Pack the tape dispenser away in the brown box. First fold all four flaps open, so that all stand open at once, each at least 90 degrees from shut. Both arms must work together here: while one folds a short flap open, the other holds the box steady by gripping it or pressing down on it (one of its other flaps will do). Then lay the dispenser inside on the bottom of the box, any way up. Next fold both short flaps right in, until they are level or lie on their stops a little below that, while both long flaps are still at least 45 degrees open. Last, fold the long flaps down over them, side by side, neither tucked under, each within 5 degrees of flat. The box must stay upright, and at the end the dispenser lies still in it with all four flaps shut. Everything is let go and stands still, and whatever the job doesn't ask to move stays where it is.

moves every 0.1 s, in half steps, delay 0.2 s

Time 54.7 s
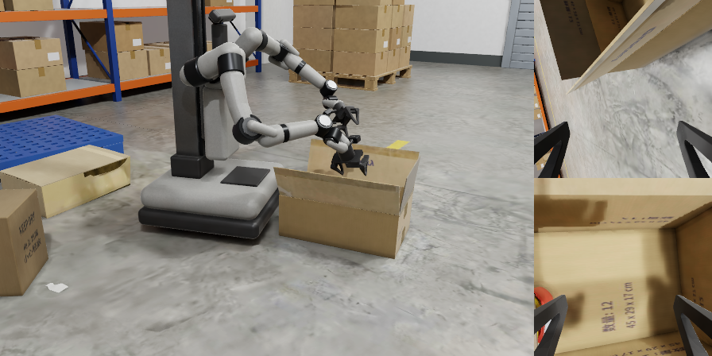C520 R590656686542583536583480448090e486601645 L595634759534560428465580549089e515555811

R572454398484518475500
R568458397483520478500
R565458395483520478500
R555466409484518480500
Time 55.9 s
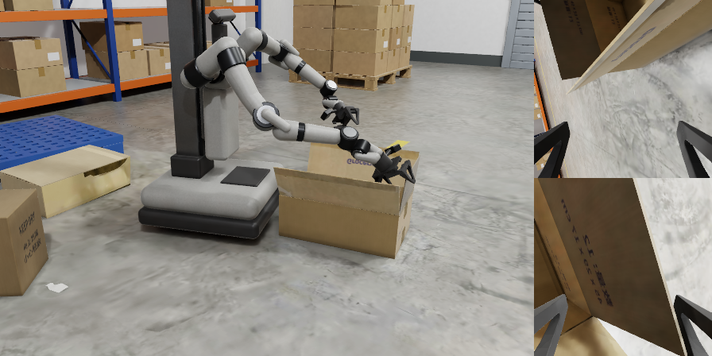C520 R620652643570571504558447438090e499594651 L595634759534560428465580549089e515555811

R421526536503492518500
R408540541505486526500
R404550551507482531500
R409564560511476538500
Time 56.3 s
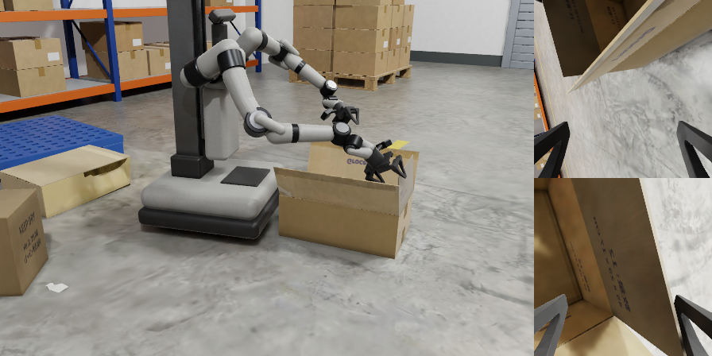C520 R610651652566575510565451442090e492597646 L595634759534560428465580549089e515555811

R411576566515472544500
R432574553517474537500
R448574544516474533500
R464576533512482526500
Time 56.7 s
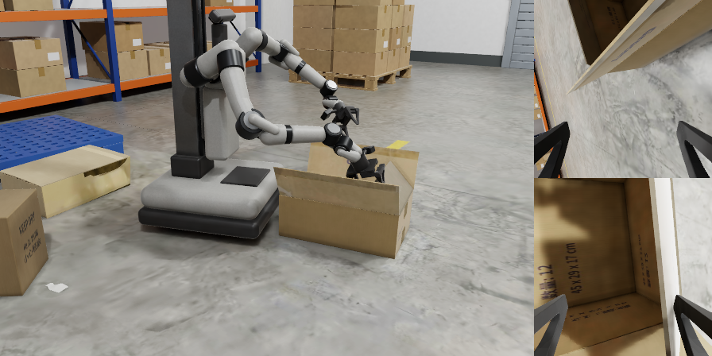C520 R594663664542587526584474452090e488597643 L595634759534560428465580549089e515555811

R479568533511486516500
R490550524507492508500
R493538510504498505500
R495522506
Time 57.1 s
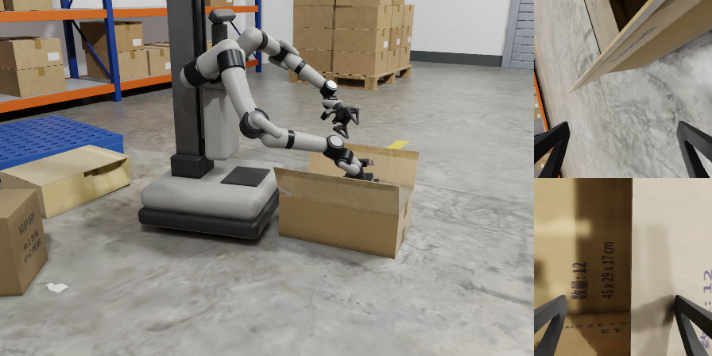C520 R589677668528589535590488459090e491598646 L595634759534560428465580549089e515555811

R497516505
R497510505
R497508503
R495508504
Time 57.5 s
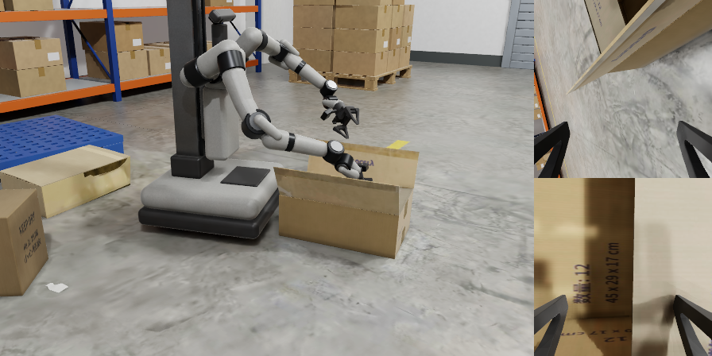C520 R589679668528589536590488459089e492599648 L595634758534560428465580549089e515555811

R495508504
R495508504
R495508504
R495508504
R495508504
R495492504
R495476504
R492446500496490501500
R488424493494482502500
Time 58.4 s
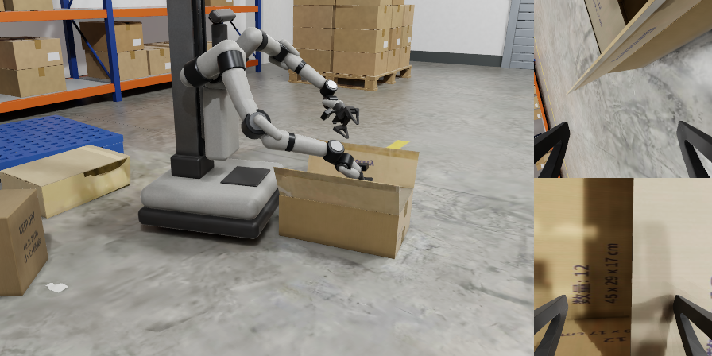C520 R590677669529589536590488459089e492597646 L595634759534560428465580549089e515555811

R483420484485464500500
R474430476477450500500
R463440473471446502500
R460440470470446503500
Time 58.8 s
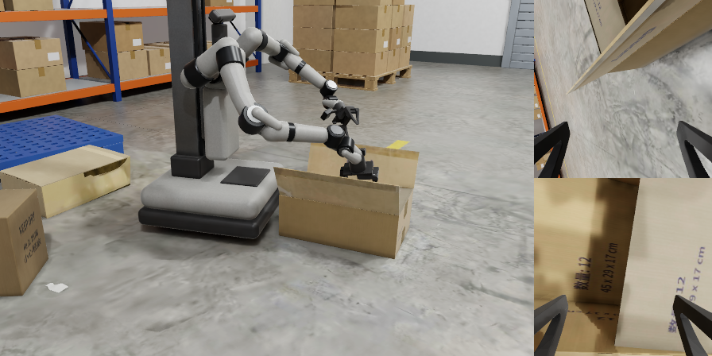C520 R588661668521592534597484483089e490589639 L595634759534560428465580549089e515555811

R459440466468446503500
R456444463466448506500
R449450461465450508500
R446454459465452508500
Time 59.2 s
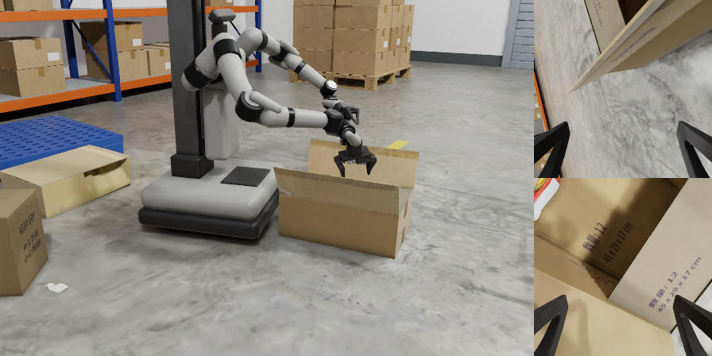C520 R580649663510598519596485524089e488577632 L595634759534560428465580549089e515555811

R443462456463452509500
R440468451462452511500
R442478452466458512500
R449484453469464509500
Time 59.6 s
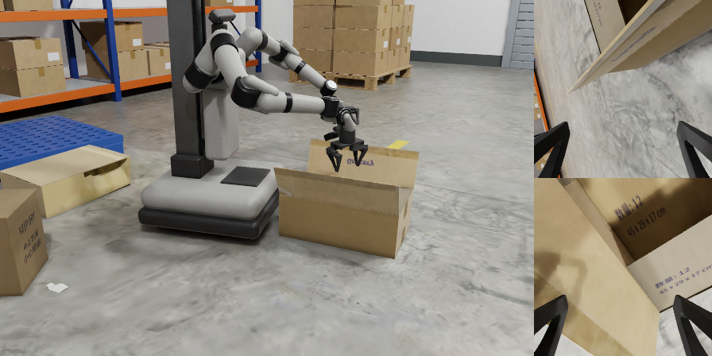C520 R570640657502600497581500559089e485566628 L595634759534560428465580549089e515555811

R467524466481482506500
R482558480491496505500
R487578491
R487580504
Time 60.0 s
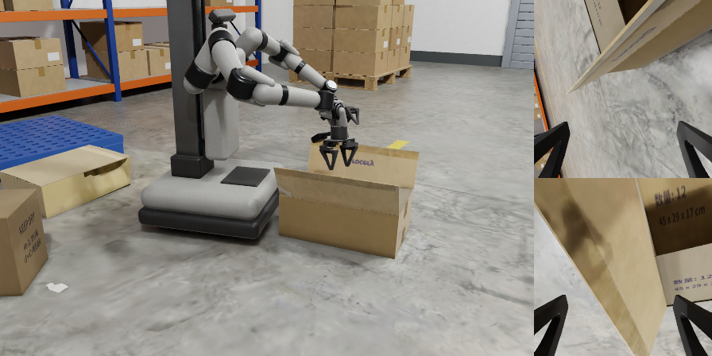C520 R564642649501598482571512569089e483563627 L595634759534560428465580549089e515555811

R502544527502498501500
R511514545502496501500
R519490565504494499500
R521482579505492496500
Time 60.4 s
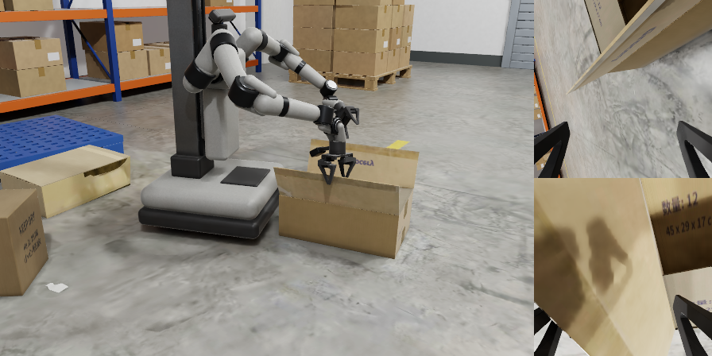C520 R564651653500599484570512571090e485568629 L595634759534560428465580549089e515555811

R520488590507488496500
R519496601509486495500
R512512605512482492500
R508526606513478488500
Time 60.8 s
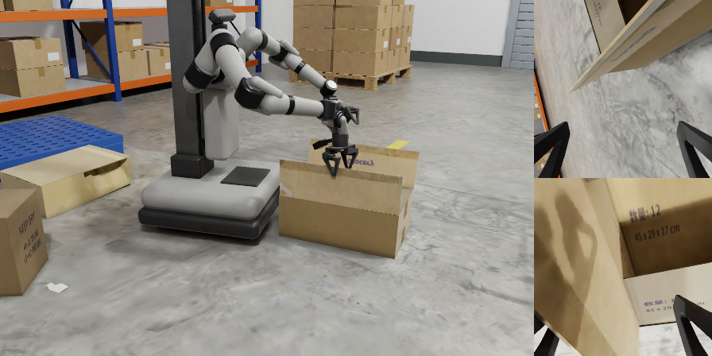C520 R570648669505599489565505576090e489571632 L595634759534560428465580549089e515555811

R500548598515478487500
R496560593516478489500
R494570573512482490500
R492578559508484493500
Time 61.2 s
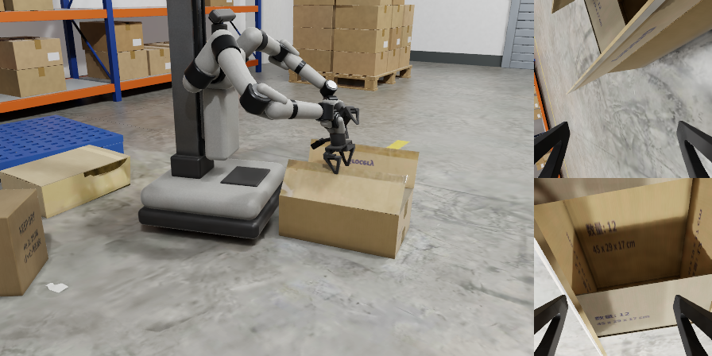C520 R572654689517599501553491584090e493577637 L595634759534560428465580549089e515555811

R489574541505490496500
R490566530504494499500
R493550519
R495540510
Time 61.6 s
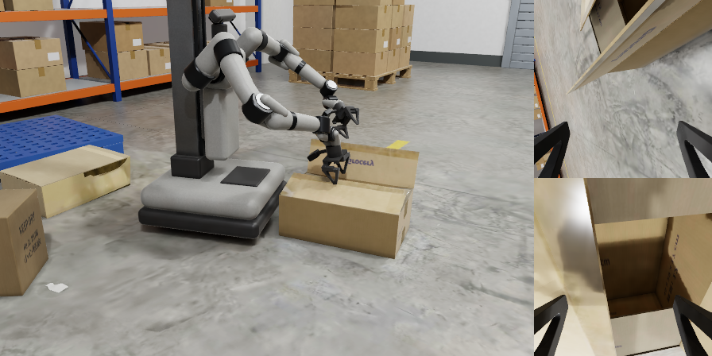C520 R572667697521597506546484587090e494584642 L595634759534560428465580549089e515555811

R494530508
R493522506
R493514506
R493508504
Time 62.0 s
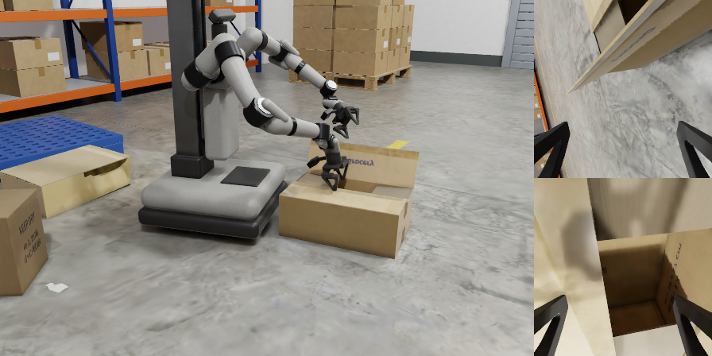C520 R572672698521597507546484587090e495587645 L595634759534560428465580549089e515555811

R493506504
R493508504
R492508502
R492506502
R494506502
R494506502
R494506502
R494506502
R496486501
R496468501
R504438515502500499500
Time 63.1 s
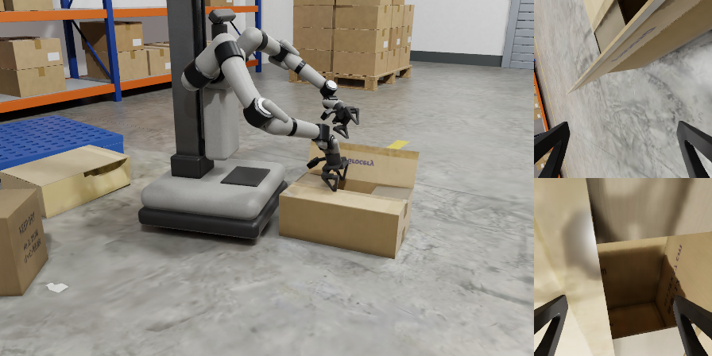C520 R572673699521597507545484588090e495587645 L595634759534560428465580549089e515555811

R520416517501500496500
R528402552505498494500
R529396579507498494500
R530394602508496493500
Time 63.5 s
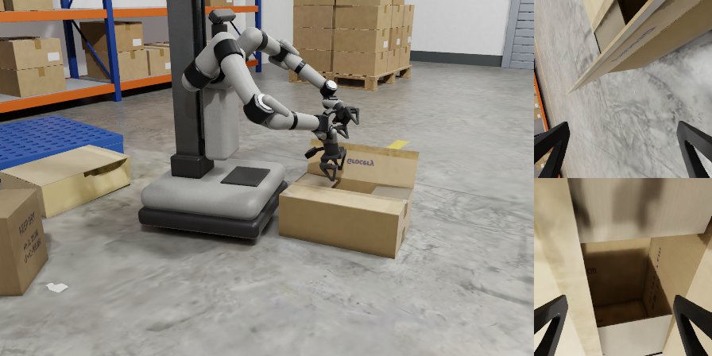C520 R571660706520597510542482589090e497583645 L595634759534560428465580549089e515555811

R525394616508494493500
R520418603504496493500
R517436593500496492500
R515488558
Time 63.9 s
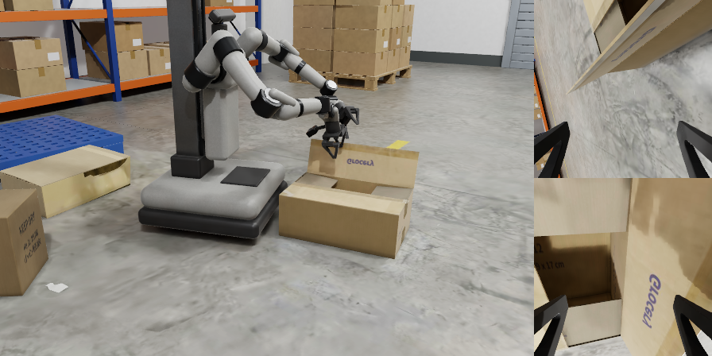C520 R574643727523596516537476590090e502581651 L595634759534560428465580549089e515555811

R512532528
R511568501
R513572502
R501534487
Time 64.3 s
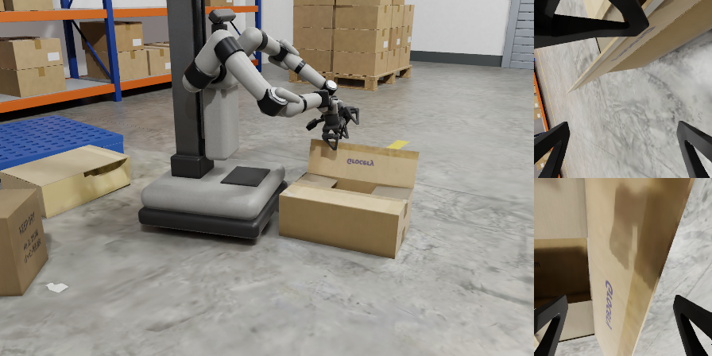C520 R575647736524596515535477591090e506582657 L595634759535560428464580549089e515555811

R488500464498502501500
R480484431493504504500
R475488407487506506500
R467500393480506510500
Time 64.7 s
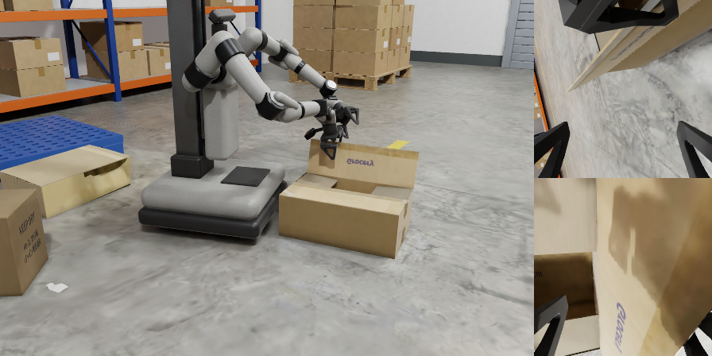C520 R572651732523596515535478591090e503583655 L595634759535560428464580549089e515555811

R463510388477508513500
R465524392471508517500
R466536397468508518500
R474554418471506515500e494506495
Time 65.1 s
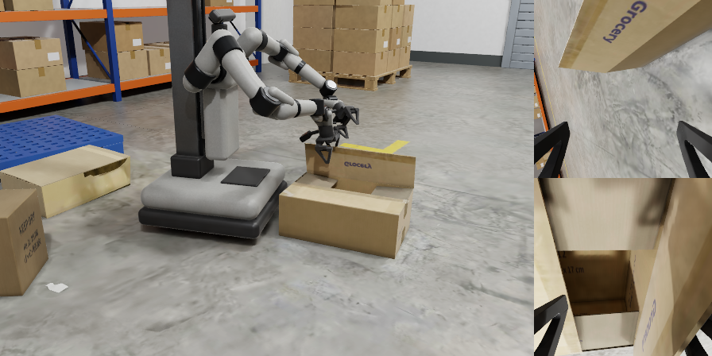C520 R564653713515599500539494592090e500579646 L595634759535560428464580549089e515555811

R480568431475506514500
R488568451482504509500
R492560473487502506500
R502542491
